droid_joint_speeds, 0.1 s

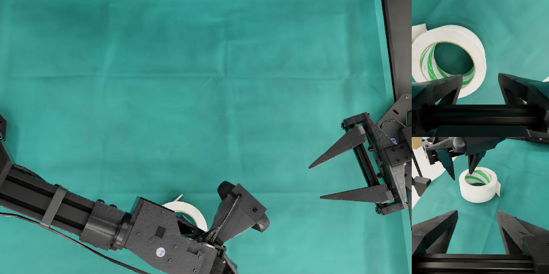R joints 17 -39 80 2 -27 -1, -88 -198 179, -29 92 -26, 95 30 -1, 44. L joints -24 35 -19 -1 74 -70, -201 -1 81, -1 1 -100, -68 -74 0, 45. Camera -151 1 780, 21 -3 -98, -1 -100 3

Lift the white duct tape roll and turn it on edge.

[0.00, 0.00, 0.00, 0.00, 0.00, 0.00, 0.30, 0.00, 0.05, 0.09, 0.00, -0.15, 0.00, 0.30]
